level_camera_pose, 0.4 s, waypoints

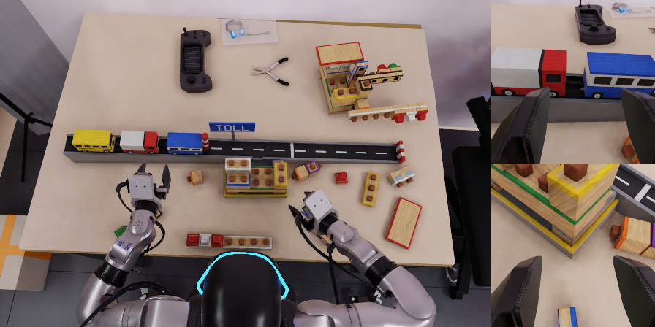R 138 904 227, -52 55 65, 77 -3 64, 51. L -224 840 296, 4 26 96, 100 0 -4, 51. Camera 985, 0 94 34, 100 0 0
R535726307448555565577497564051 L444710324504526596600500496051

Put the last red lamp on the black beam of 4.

R565732321486551585599500516052
